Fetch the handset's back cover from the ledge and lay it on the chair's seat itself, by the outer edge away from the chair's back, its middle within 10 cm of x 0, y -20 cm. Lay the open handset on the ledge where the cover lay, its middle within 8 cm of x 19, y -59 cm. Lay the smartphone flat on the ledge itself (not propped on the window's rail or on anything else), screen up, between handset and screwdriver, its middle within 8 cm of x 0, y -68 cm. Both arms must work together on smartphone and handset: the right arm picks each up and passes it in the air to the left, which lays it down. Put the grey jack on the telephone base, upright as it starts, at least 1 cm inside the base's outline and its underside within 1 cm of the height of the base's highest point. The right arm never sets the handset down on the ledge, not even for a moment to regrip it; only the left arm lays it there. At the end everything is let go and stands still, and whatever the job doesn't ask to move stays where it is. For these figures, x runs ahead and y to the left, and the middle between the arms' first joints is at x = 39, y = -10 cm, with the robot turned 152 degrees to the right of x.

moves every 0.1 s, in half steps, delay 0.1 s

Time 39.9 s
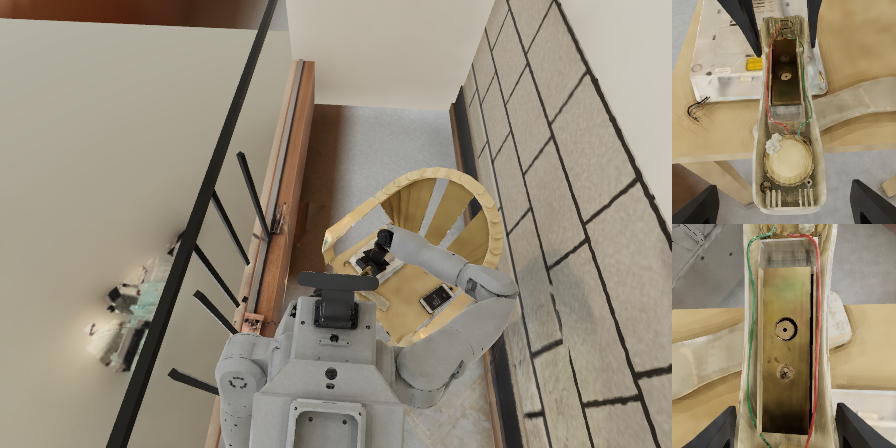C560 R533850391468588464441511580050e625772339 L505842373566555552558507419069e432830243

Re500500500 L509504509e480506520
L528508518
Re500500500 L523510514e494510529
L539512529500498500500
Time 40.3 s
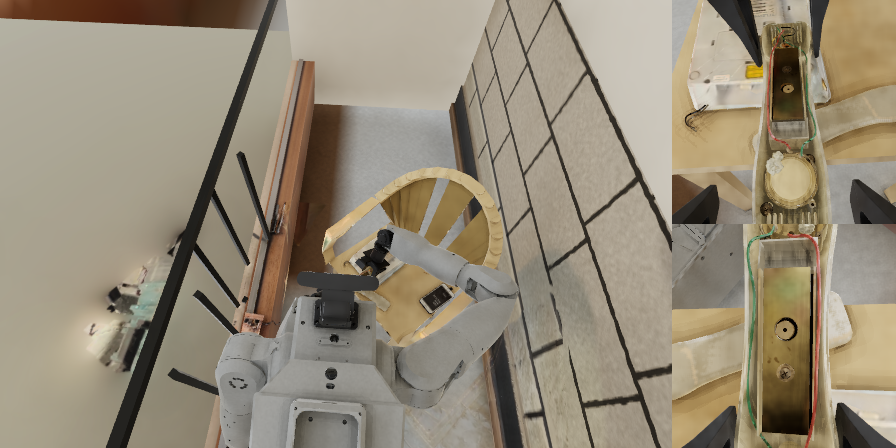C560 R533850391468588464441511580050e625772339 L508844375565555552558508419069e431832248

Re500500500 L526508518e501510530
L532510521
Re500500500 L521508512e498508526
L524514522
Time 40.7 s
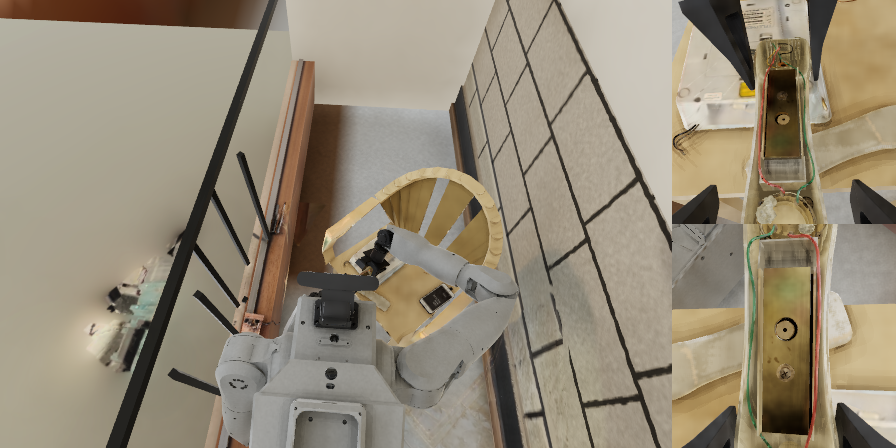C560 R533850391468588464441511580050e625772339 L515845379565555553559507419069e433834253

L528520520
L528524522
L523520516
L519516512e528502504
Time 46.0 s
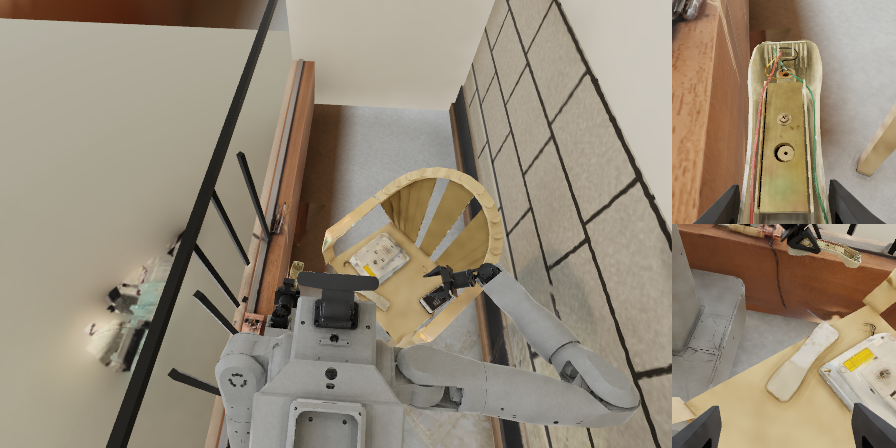C560 R580803359414552503497489599067e654733261 L450863386510555583598507484046e442824232

R562480447497518508500 L434526506498482500490e482504505
R550488456497514506500 L450516504500490502490
R566486444495518508500 L420522507500482502490
R551488458495514508500 L448518504498486500490
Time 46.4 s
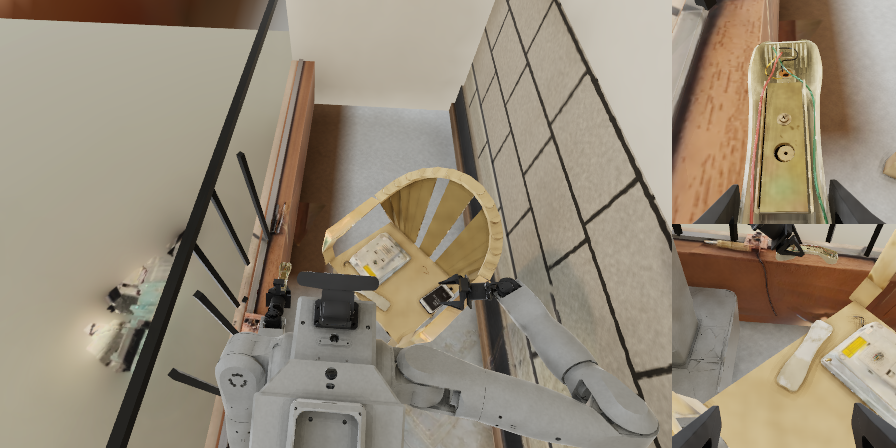C560 R591799350412546513509490599067e651725248 L438867386501555583600507495046e440825232

R572498444491522509460 L456526506498488500490e483504509
R594506428489528511460 L446534505498486502490e475506512
R608532421483532511460 L458540504500492502490
R612556422480532506472 L472542502
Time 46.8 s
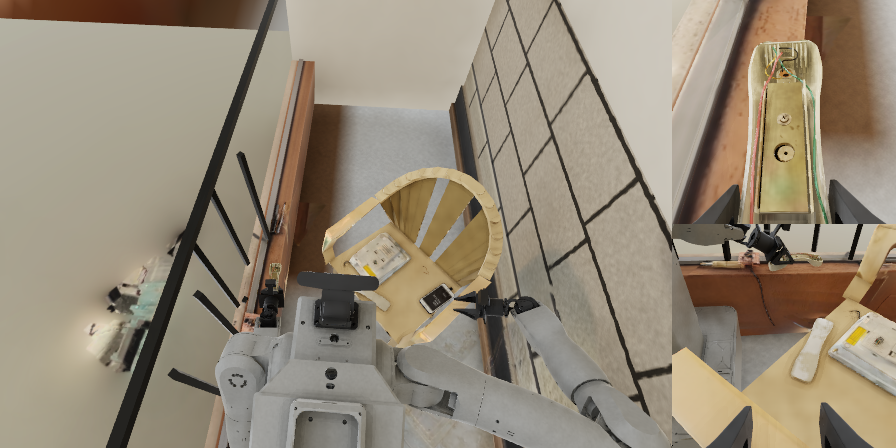C560 R603799338411539523524498597026e647718238 L429872387493556583600506504046e439826234

R586586447480528504489 L492532501
R561606463482524502500e515500537 L502522500
R535626483486520497505e527514562 L502514500500500500514e480500502
R519644490487518493505e532530576 L502512500500500500513e476500502
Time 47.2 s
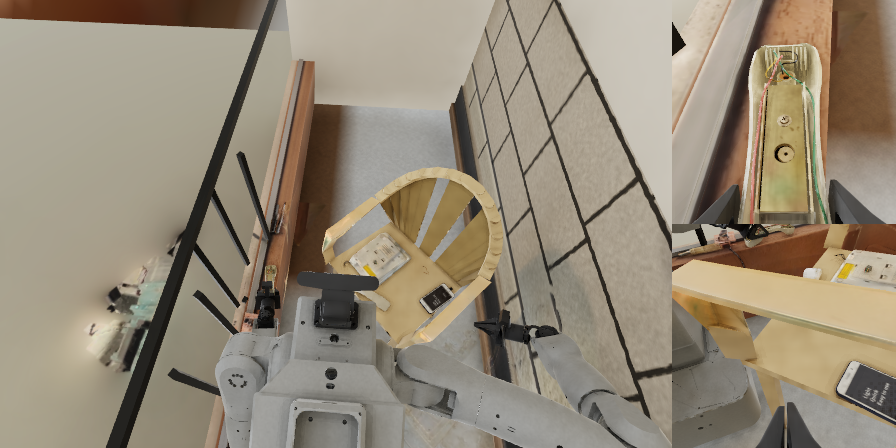C560 R621815328416542535542510590002e646716237 L425876388490555583599508506047e438826235

R499662492491516489500 L502512498498500500510
R485660489497512488500 L498510496
R477630492505510490500 L500508496
R478610500509508491500e517554561 L500506496
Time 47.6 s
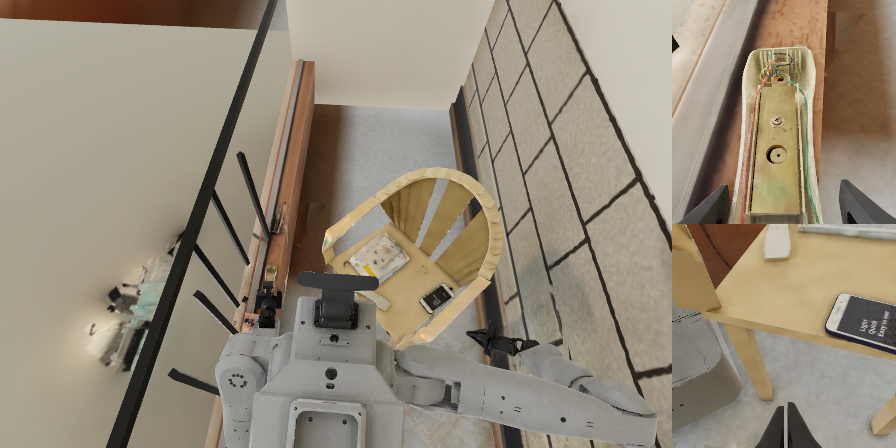C560 R622841327424549543553510584002e651723248 L426877388491555583600508506057e435826235

R482576500507506493500e512536551 L500496496e486496495
R489564491507506493500e510528541 L500484496e483496493
R492550479502504496500e507518530 L498466494
R492532477 L499450494
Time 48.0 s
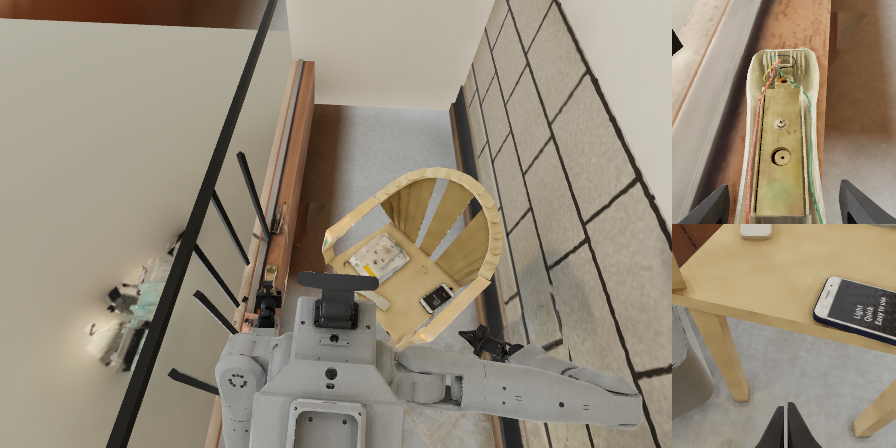C560 R619855330429549551559500581002e654730256 L426875388490555583599508507057e434826235

R493516483 L501456492
L499468490
R502498502 L499482492
L498494494
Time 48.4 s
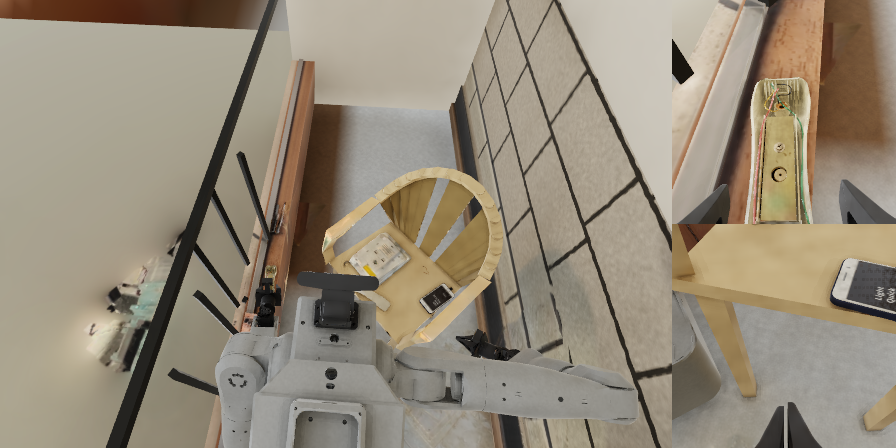C560 R617858327429550550559502581002e654732258 L427867388491554583600507506057e433825234

Re501494512 L498500496
Re501494512 L498502496
R501504492
R501508488
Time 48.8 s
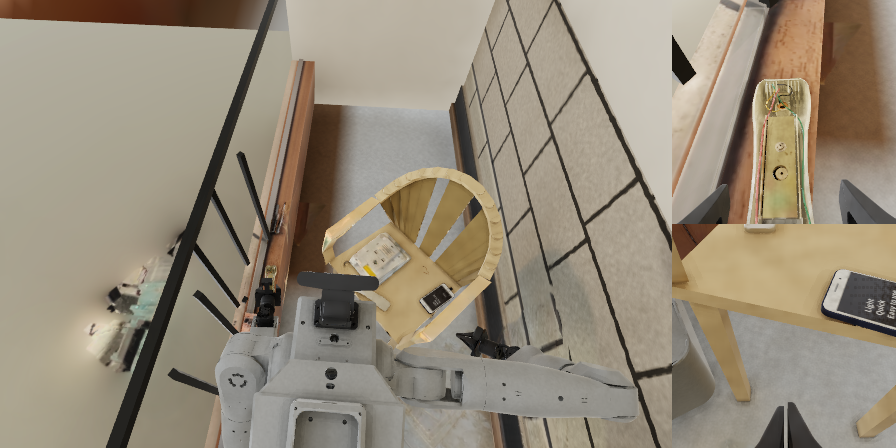C560 R618857329429549551558500581002e654731259 L427866387491555583600507506057e433825233

R500502496
R499494510
R499494512
hold
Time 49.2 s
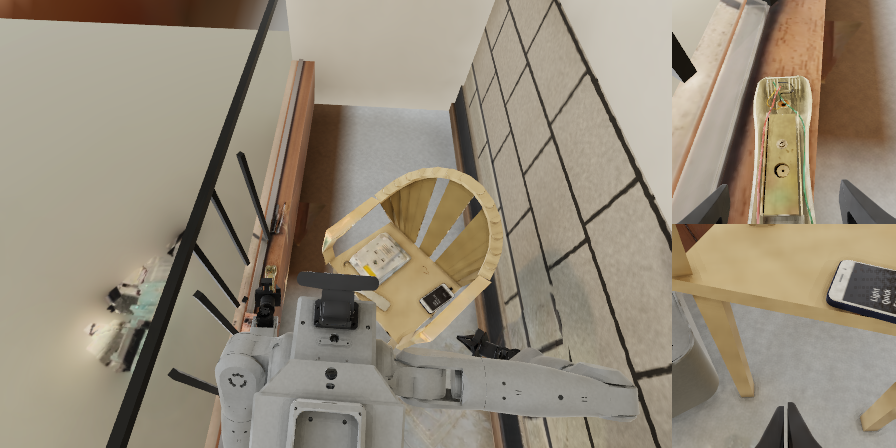C560 R618858328429549550558501581002e654731259 L426867387491555583600508506057e433825233

R499502494
hold
hold
hold
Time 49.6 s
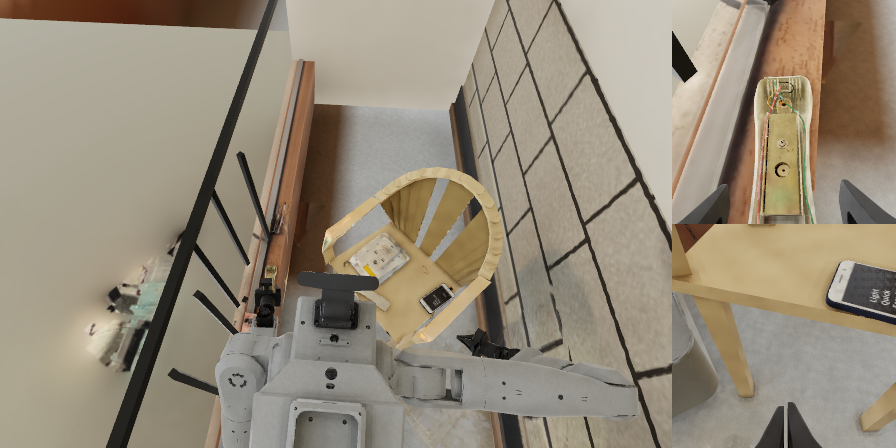C560 R618858328429549550558501581002e654731259 L426867387491555583600508506057e433825233

hold
R500500502e500502500
R496502504e500504502
R493502511e500506504
R489504513e501508508
R485506515500498502500e501512510
R479510518e501516512
R474514520e501520512
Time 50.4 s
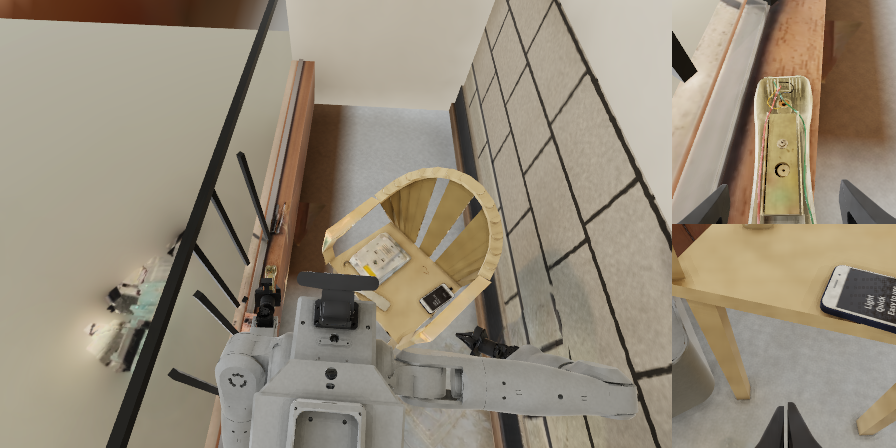C560 R617858330429549550558501582002e654732261 L426867387491555583600508506057e433825233

R470516521e501522512
R468512527500498502500e501524514
R465510533e501526516
R458514530500498504500e501528516
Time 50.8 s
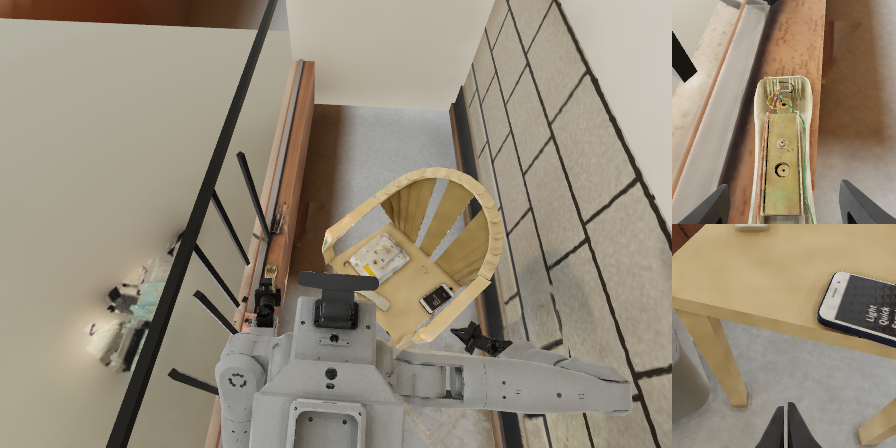C560 R613860336429549550557501582002e655735263 L426867387491555583600508506057e433825233

R454518526e499532514
R452518526500500504500e499534514
R451514534e499536514
R451512536501502506500e497538512
